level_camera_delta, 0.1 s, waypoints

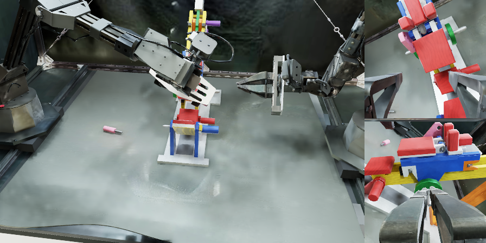R 155 439 820, -98 6 18, 9 -67 74, 0. L -4 427 775, 0 58 81, 87 40 -29, 66. Camera 587, 0 56 83, 100 0 0

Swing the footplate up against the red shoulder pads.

R482495485508494505500 L506510501519495482501
